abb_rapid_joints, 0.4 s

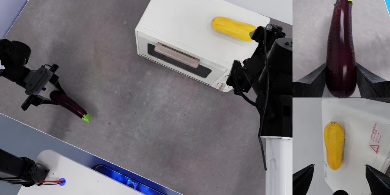R joints 17 115 122 -42 -1 99, 546 -126 283, 75 25 -62, -63 -3 -77, 75. L joints 28 106 69 -73 28 131, 260 347 66, -7 -55 -83, -99 14 -1, 40. Camera 231 1 759, 21 10 -97, 40 -92 -1
T_ROB_R: MoveAbsJ [17.3,114.7,122.1,-42.2,-0.6,99.3], vmax, fine, tool0;
T_ROB_R: g_MoveTo 75.1;
T_ROB_L: MoveAbsJ [28.0,105.6,69.4,-73.3,28.1,130.7], vmax, fine, tool0;
T_ROB_L: g_MoveTo 39.6;

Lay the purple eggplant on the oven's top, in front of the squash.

T_ROB_R: MoveAbsJ [19.2,109.2,114.0,-40.0,-1.4,97.4], vmax, fine, tool0;
T_ROB_R: g_MoveTo 75.4;
T_ROB_L: MoveAbsJ [22.9,98.9,70.9,-77.7,33.1,120.1], vmax, fine, tool0;
T_ROB_L: g_MoveTo 22.2;
